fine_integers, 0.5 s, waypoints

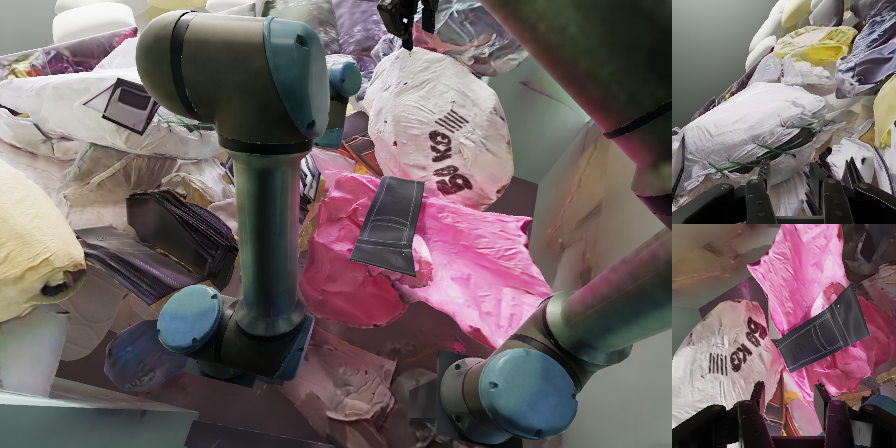R 491 -33 598, 23 -19 -95, -74 60 -30, 46. L 661 351 323, 37 81 -46, 41 -59 -70, 38. Camera -89 -19 867, 52 14 -84, 21 -98 -3
49144,-3256,59827,-12924,26983,-4162,4628,66062,35146,32271,-21089,-2536,-6686,3803

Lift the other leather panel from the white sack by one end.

47533,-3873,61011,-12327,27336,-4784,4582,57171,52812,40434,-18692,-4851,-7033,3763
